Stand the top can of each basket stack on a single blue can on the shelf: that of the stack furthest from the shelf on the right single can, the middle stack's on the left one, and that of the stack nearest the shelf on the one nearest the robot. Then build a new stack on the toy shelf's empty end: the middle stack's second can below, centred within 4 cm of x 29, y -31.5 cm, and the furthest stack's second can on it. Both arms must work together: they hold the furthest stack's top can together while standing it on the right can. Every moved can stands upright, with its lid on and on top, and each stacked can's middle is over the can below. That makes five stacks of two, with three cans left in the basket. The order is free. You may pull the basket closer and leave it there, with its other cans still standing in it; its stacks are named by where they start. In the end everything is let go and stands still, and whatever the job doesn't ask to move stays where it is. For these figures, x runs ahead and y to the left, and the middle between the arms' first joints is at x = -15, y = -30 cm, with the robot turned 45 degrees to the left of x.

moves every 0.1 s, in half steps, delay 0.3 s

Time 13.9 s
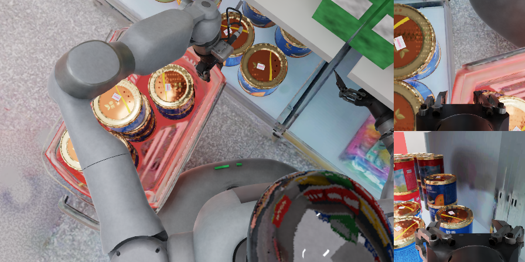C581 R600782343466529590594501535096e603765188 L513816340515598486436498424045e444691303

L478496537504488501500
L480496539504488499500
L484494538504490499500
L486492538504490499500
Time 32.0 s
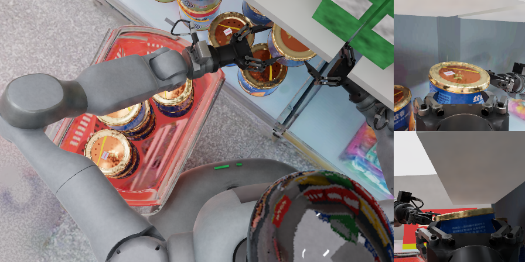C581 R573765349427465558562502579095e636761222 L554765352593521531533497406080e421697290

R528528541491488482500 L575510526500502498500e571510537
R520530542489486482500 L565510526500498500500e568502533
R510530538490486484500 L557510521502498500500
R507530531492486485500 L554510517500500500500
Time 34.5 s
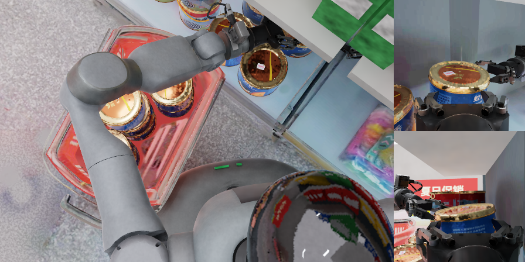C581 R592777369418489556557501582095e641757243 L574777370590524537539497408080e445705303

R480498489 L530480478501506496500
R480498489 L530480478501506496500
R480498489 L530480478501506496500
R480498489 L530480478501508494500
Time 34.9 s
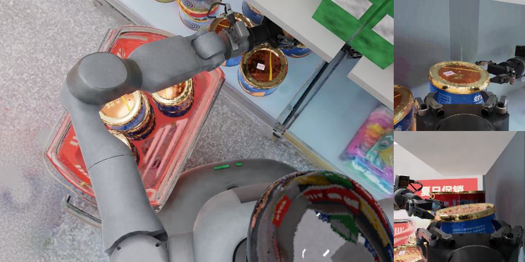C581 R592777369418489556557501582095e641757243 L574777371590524537539497408080e445705303

R480498489 L530480478501508494500
R480498489 L529480480501506494500
R480498489 L529480480501506496500
R480498489 L530480478501506496500
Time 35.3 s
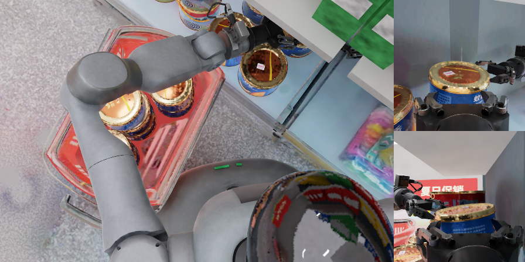C581 R592777369418489556557501582095e641757243 L574777371590524537539497408080e445705303

R480512489 L528494478501506496500
R478526488 L528508478501508494500
R477534490 L528516478503508494500
R477532490 L528514478503506496500
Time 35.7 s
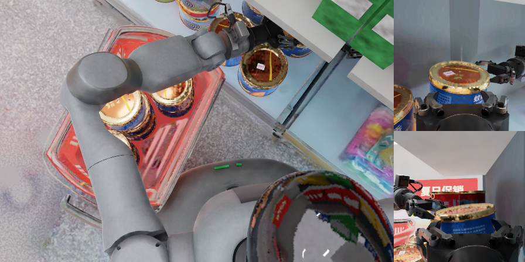C581 R592777369418489556557500582095e641757244 L574777370590524537539497408080e445705303

R477524490 L529504480501506496500
R477518490 L529498480501508496500
R480514489498494500500e503496505 L523500479500506498500
R482514487498494500500e508492501 L519502481
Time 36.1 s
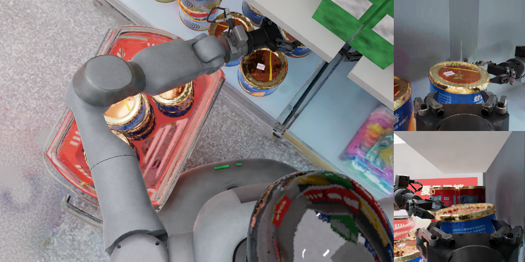C581 R592782369418489556557500582095e639758245 L574782370590523537539497408080e447709303

R482510487498494498500 L520498479
R481508489498494498500 L520498479500506498500
R481506489 L522496479
R481504489 L521496481e511494506
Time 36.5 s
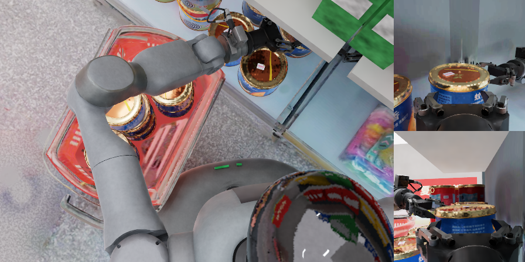C581 R592784369418489557557501582094e639758246 L574783371590523537539498408080e447710303

R481504489 L521496481
R481504489 L519496481
R480504489 L519496481
R480504489 L519496481
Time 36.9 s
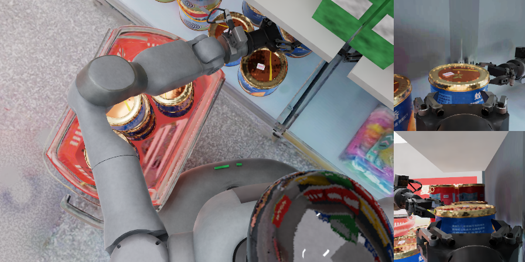C581 R592785369418489557557501582094e639758246 L574783371590523537539498408080e448710303

R500502486500498500490 L498498486498502500514
R519500483 L479500493500500502506
R537490471500502500492 L462482486
R552482466500506498500 L448462484500496502500
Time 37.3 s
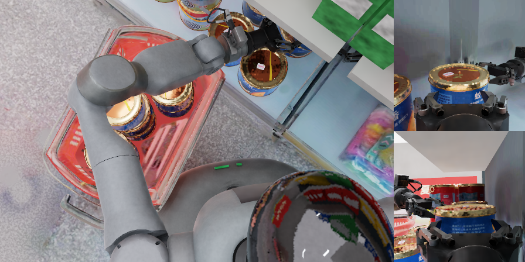C581 R592785369418489556557501582093e640757246 L574783370590523537538498408081e447709303

R525480433502516500500 L438480454497488504500
R499474415505526505500 L429512424495482507500
R434480405505512505500 L411518411493488507500
R393474420506500503500 L397498423495494505500
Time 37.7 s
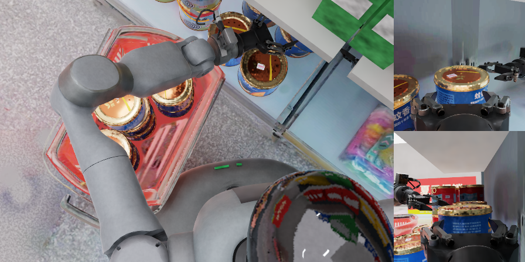C581 R599783363421489560560501580084e643755238 L565779368588524540542498409086e439704300

R369480431504490503500e462520435 L387486446497494504500
R368488437502488502500e453530448 L391484448
R373486448502490502500 L392482453498498500500
R367490447500486502500 L389482456
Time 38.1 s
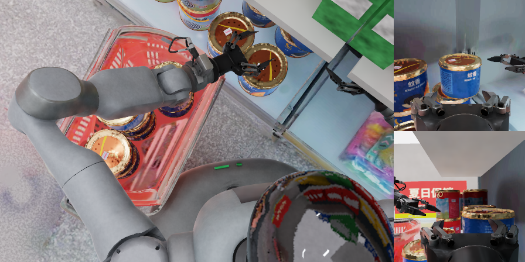C581 R586781346425487565566501575084e644752216 L545781354583530547550498413086e423696291

R363494446498484500500 L392484455498498502500e421482400
R362496448496486497500e462524482 L389486456e426486391
R362496452496486497500e458528485 L385490458498496502500
R361494454496486497500 L383494459
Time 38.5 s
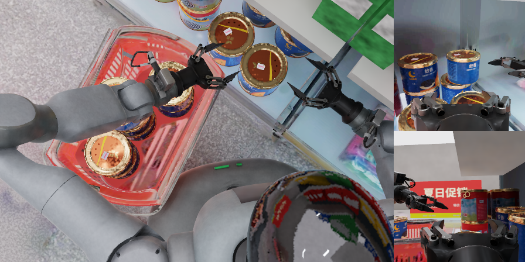C581 R560780335420487559559500581084e636757209 L521777345582531548551498414086e407690275

R363496460497486495500 L382502455497498504500
R362498462497484493500 L377506456497498506500
R360498466495484493500 L373510460497496506500
R359498470495484491500 L370514461499496506500
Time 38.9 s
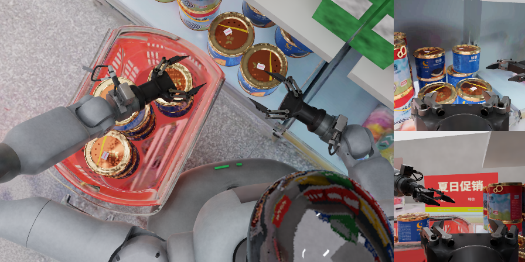C581 R533781326414493551551501586084e629762208 L498776335581533549552497415086e394687252

R357498471496484489500 L368516461497496508500
R356496473496484489500e433542540 L368514463494494509500
R358490476494482489500e429540552 L371512468494492513500
R361486480494482489500 L375510470492492515500
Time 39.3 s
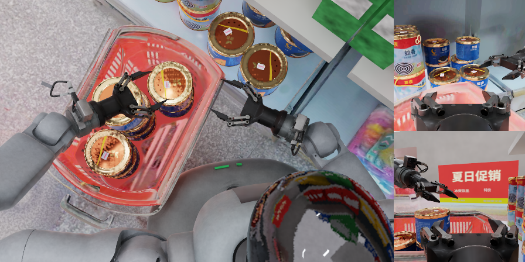C581 R505783320409502542542500591084e620769214 L473778325579537548553497415086e388689228

R381488485498482490500 L394504479492492513500
R397494486497484491500 L407502483494492513500
R423496490497488491500e472510564 L429502487496496510500
R441496491497492493500e485504558 L445502489497496508500
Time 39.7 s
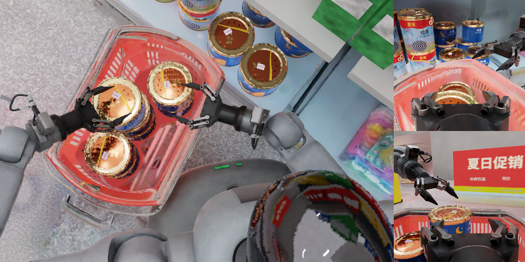C581 R478783317406512531531501595084e608776225 L448781317574547548556497417086e390697205

R471502493501494496500 L471504493497498506500
R491506493 L490502498
R500504498
hold
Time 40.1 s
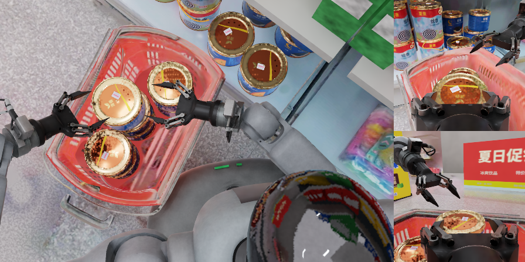C581 R463782316404518524524500597084e601779237 L436782314569554549559498419086e392701198

hold
R492512499 L493512493
R482522497498500498500 L490520486498500502500
R474536498497500495500 L483534479495498505500
R470542497499500496500e496498528 L481540477495498505500
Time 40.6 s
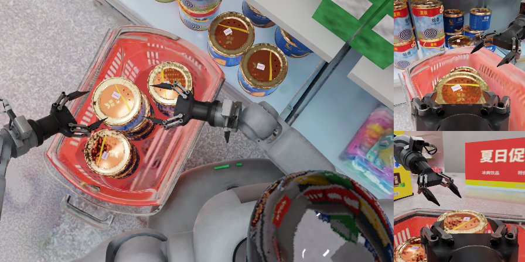C581 R462782315404518523523500597084e601779238 L435782314569554549559499419086e392701197

R478552499e506496529 L485550481
R489564494499498496500 L489558490497500504500
R492562497 L498552498
R490546502 L506542503
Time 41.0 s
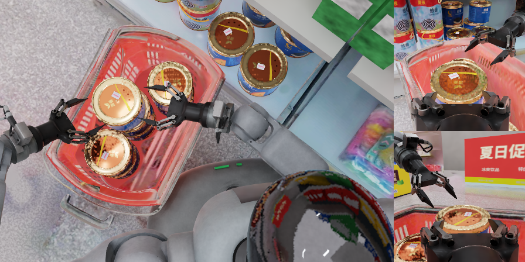C581 R457788315405519523524501597084e599779240 L432789311567557548559498419086e391700198

R485528504e499498522 L508530503
R485520504e502496529 L510522504
R486508496 L512508504500500498500
R489504490500498500500 L516498502
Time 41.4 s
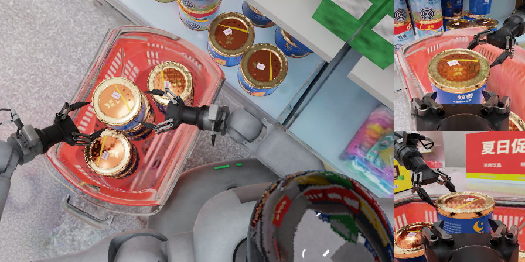C581 R455799315405521523523501597084e598779242 L433798311566558547559499419086e389697206

R490496488 L516496501500502498500
R488492486500496502500e507496519 L521492497
R488492486e507496519 L519492497
R490494484 L518492499
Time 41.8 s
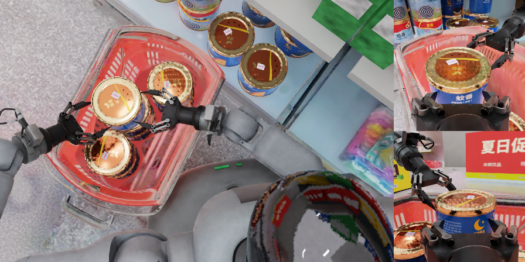C581 R454800315405521523523501597084e599778245 L434800312566558548559498419086e389695210

R490494484 L518492499501504496500
R490494484 L518492499501504496500
R488494484 L516492499
R488494484 L517492497
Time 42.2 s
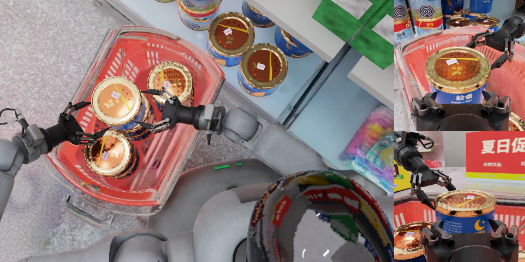C581 R453800315405521522523501597085e600778248 L434800312566558548559498420086e389695210

R488494484 L517492497
R488494484 L517492497
R488492484500496502492 L516492499501504496492
R489492482500496502492 L516492499501504496492
R492478487500496502493 L524482504503506494494
R495464491e511494518 L529470507505506493500
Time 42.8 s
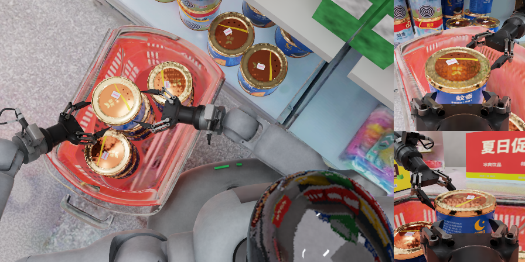C581 R453800316405521523523501597085e600778248 L434800312566558548560498420086e389695210

R502448498500500502490e519492521 L538456514508508489500
R508438503502502500490 L543444521510508487500
R523432508502504502504 L559440523508514489500
R536426514503506507500 L572436530508516489500
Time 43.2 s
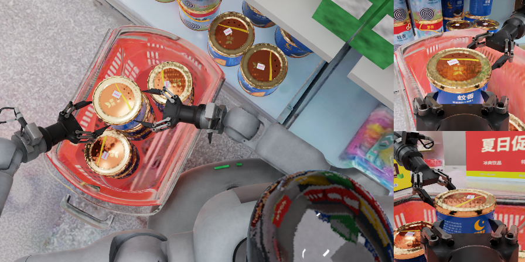C581 R455798316405523523524502597084e602777249 L435798313568556548559498419081e388694211

R554420519502510510500 L589430536506520491500
R562420518502512510500 L598428534505522493500
R569422523504512511500 L603428539506522491500
R571426525504512511500 L605432539506522489500
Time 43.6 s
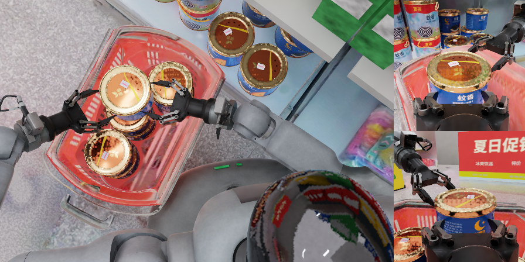C581 R461791320407524527528501596082e607775250 L441790318572551547556498417081e388694214

R573436528504512511500 L607442539506522489500
R572440532504510511500 L607448541506520487500
R574446534504508511500 L609456541506518487500
R573450536507508509500 L609462541506518487500
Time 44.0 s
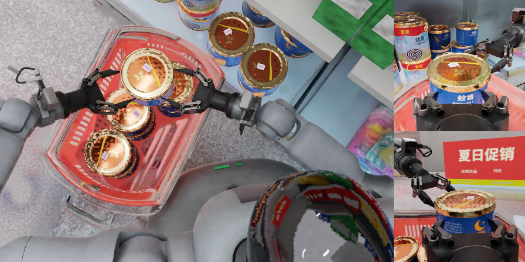C581 R478778328410519539540501592082e618772243 L458777328580546539545498411081e388687228

R575462536507506509500e528486476 L609472539504516485500
R575468538506504511500e524486477 L611480540504516485500
R577484538505504509500 L613490540504514486500
R577494540503502507500 L615496540506512487500
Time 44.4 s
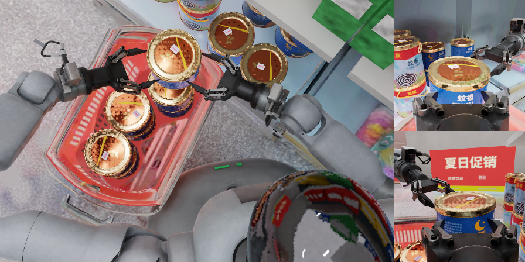C581 R494772336412514546547501588082e626769240 L473771338585539534538498408082e391683246

R574504542501500506500 L611502540504512486500
R572506546 L611504544504512486500
R559508550500498498500 L600502546506510487500e545558564
R549506550499498494500 L588500546506508487500e543562551
